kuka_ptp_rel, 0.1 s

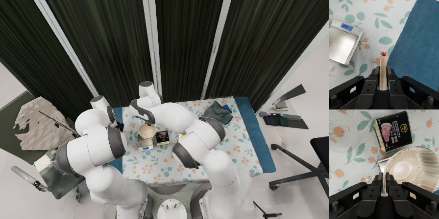R joints 54 29 -17 -100 19 117 79, 454 166 141, -23 2 -97, -97 10 23, 6. L joints 0 1 21 -144 -7 127 126, 366 367 116, -25 -19 -95, -56 83 -2, 12. Camera -116 24 1233, 53 3 -85, 3 -100 -2

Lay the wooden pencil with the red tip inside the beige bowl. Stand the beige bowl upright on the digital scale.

R: PTP_REL {A1 0.23, A2 0.87, A3 0.19, A4 0.04, A5 0.36, A6 0.83, A7 0.02}
R: GRIP(0.2)
L: PTP_REL {A1 0.04, A2 -0.03, A3 -0.03, A4 0.03, A5 -0.01, A6 -0.05, A7 -0.03}
L: GRIP(0.0)
